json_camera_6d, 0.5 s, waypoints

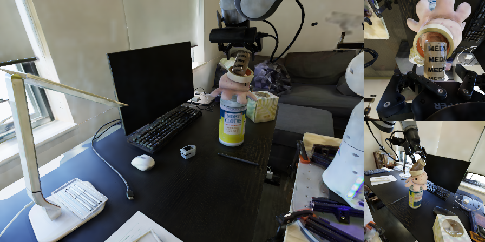R 223 -232 746, 31 55 77, -87 -17 47, 88. Camera 483, -5 -90 -44
{"arm": {"position": [0.223, -0.232, 0.746], "rotation": [-0.388, 0.818, -0.425, -0.867, -0.167, 0.470], "gripper": 0.088}}

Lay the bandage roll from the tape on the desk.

{"arm": {"position": [0.226, -0.228, 0.750], "rotation": [-0.398, 0.816, -0.418, -0.865, -0.182, 0.468], "gripper": 0.088}}
